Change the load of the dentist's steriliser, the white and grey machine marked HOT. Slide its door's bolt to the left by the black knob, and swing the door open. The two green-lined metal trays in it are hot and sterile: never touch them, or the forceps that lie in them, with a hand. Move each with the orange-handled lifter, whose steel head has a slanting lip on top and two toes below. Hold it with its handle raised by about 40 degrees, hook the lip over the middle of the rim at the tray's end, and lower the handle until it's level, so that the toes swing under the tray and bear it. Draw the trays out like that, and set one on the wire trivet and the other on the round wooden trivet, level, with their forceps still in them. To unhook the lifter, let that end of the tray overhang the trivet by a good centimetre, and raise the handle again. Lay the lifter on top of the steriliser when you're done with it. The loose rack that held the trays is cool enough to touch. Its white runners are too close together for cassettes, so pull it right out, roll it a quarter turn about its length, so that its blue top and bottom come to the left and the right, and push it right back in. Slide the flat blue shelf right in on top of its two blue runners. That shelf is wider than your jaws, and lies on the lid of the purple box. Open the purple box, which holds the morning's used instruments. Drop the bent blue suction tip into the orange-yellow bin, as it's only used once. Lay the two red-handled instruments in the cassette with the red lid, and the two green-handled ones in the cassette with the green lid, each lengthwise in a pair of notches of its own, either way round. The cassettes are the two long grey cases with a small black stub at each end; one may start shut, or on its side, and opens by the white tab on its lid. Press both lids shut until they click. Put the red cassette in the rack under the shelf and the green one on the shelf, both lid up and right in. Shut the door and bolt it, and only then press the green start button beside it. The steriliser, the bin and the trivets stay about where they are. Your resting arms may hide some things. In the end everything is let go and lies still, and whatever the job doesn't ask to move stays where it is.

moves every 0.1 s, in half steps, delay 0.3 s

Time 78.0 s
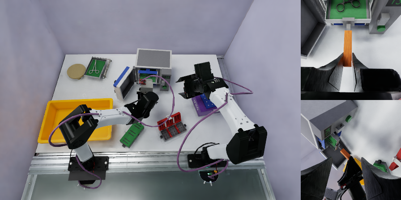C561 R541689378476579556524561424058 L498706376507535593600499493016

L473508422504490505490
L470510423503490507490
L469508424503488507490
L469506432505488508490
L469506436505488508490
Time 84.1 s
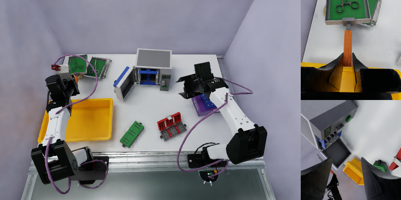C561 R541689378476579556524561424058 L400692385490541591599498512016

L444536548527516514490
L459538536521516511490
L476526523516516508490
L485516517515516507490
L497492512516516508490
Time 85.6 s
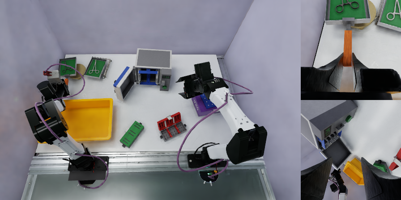C561 R541689378476579556524561424058 L377714397489534593599500512016

L503494499
hold
hold
L498498499
L498498499
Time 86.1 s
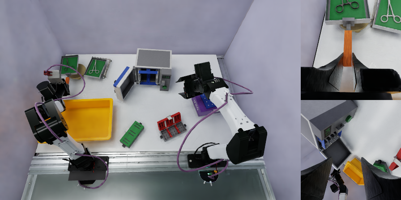C561 R541689378476579556524561424058 L379713398493531595600500508016

hold
hold
hold
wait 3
L498504499
L498512496492498497490
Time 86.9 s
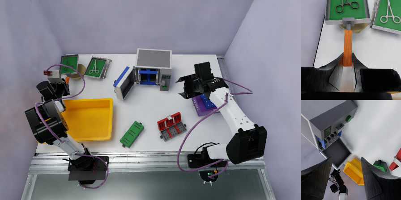C561 R541689378476579556524561424058 L379712398493531595600501508016

L499522494488498497490
L500536493477498495490
L500542496472498497490
L500544500465498495490
L501544506464500497490
L504540512468502499490
L507544516471504498490
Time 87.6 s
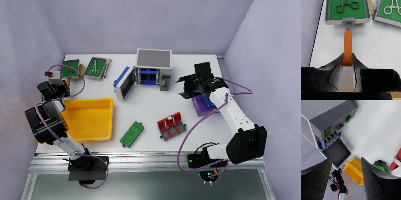C561 R541689378476579556524561424058 L379717396492540591599499510016

L510542518476506497490
L506534520482504498490
L508530514487504499490
L508530510489504498490
L507528507489504498490
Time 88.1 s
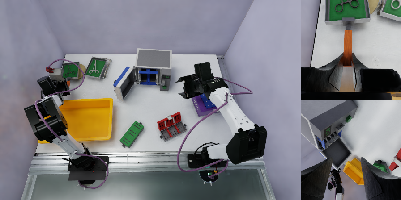C561 R541689378476579556524561424058 L378719398491550586599500511016

L507528507490504496490
L507526507490504496490
L509526508490504496490
L508524505492504497490
L506516501494502499490
L504506500
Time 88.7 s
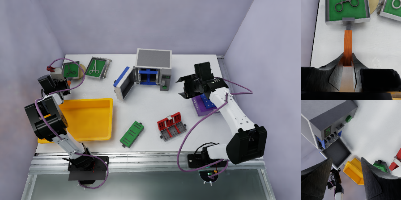C561 R541689378476579556524561424058 L378720399491552585599500510016

hold
hold
L501502498496500500490
L501504494491500499490
L503506492483500497490
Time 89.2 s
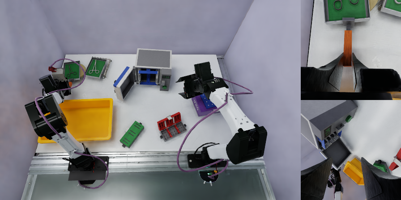C561 R541689378476579556524561424058 L378722399492556583600500509016

L503508488474500496490
L504506486468498494490
L506506483464498494490
L507506481459498494490
L507506481458498493490
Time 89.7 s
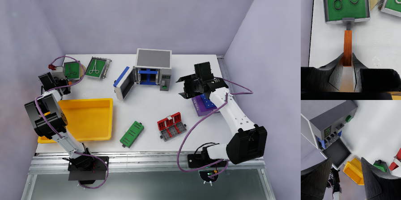C561 R541689378476579556524561424058 L378721400493560579600500509016

L506506478458498493490
L509506475458498493490
L510506473456498491490
L510506473455498493490
L509506475458498493490
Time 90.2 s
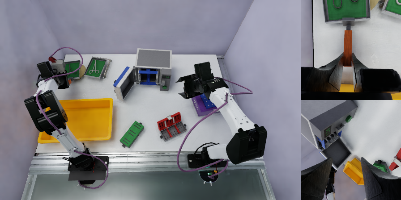C561 R541689378476579556524561424058 L378717402494573568600500509016

L509506475459498494490
L508508476466498493490
L506506478471498494490
L505508480477498495490
L505506484482498496490
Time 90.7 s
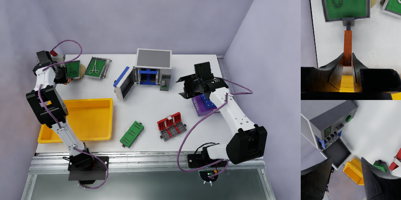C561 R541689378476579556524561424058 L378714404495585552600500509016

L505508484485498498490
L504510482488498497490
L504512482490498496490
L504512482492498497490
L505510484492500497490
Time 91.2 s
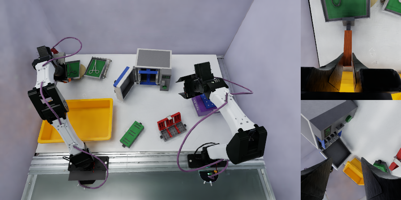C561 R541689378476579556524561424058 L378713405496588547600500508016

L505510484492500497490
L505510484492500497490
L504510486494498499490
L504508490
L503508492
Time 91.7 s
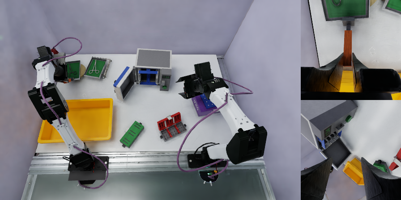C561 R541689378476579556524561424058 L378713404496589545600500508016

L501506494
L501506494
L503506495
L503506495
L502504497
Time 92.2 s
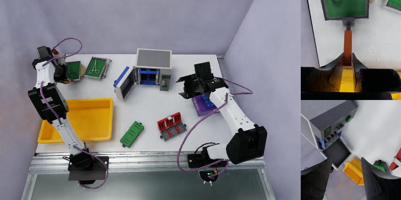C561 R541689378476579556524561424058 L378713403496590544600500509016

hold
hold
hold
hold
hold
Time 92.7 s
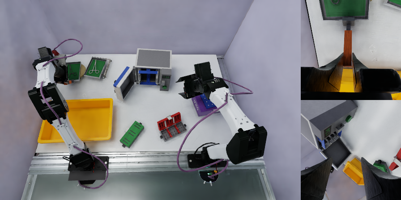C561 R541689378476579556524561424058 L378714403496590543600500509016

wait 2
L501486503504500500490
L501474503506500501490
L502454501511500505490
L503434502516502505490
L515416507522502506490
L522402514527504505490
L555404529534510502490
L583410544539516498490
L621416556542524493490
L644412563545528488490
L658406565548530487490
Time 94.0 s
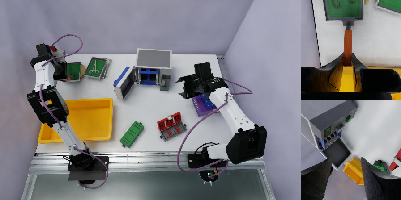C561 R541689378476579556524561424058 L382705403495586550600502507016

L660400564548530487490
L661396562551530487490
L661396562551528487490
L663398559549528486490
L665398557550528484490
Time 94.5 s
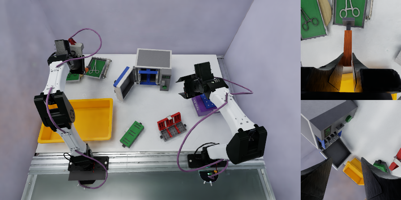C561 R541689378476579556524561424058 L411695411509576564599497489016

L666398556552530485490
L666396556554530484490
L668402555555532483490
L671408554557532481490
L672424553557532481490
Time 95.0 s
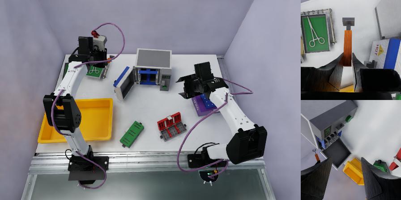C561 R541689378476579556524561424058 L444686418527561574595495469016

L674444554554534482490
L659472547546532484490
L643490539540528485490
L608504531529522487490
L577510524522516490490
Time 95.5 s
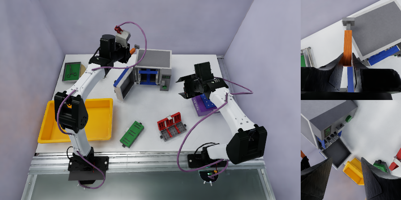C561 R541689378476579556524561424058 L478676424548538579585499448016

L544520525513510494490
L527530521507506497490
L518530520504506498490
L516530519503504499490
L513520517504504498490
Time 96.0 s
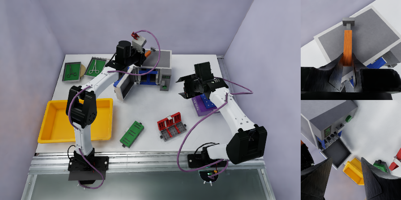C561 R541689378476579556524561424058 L495685426558532575579500439016

L514510516507504497490
L510502514507504497490
L511500512507504497490
L511500512507504497490
L510500511507504497490
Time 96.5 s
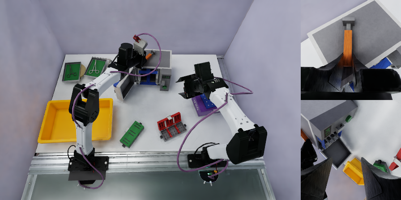C561 R541689378476579556524561424058 L496690428558534574579500439016

L510500511507504497490
L510500511507504497490
L509500508504504498490
L506498506
L503496502
L502498501
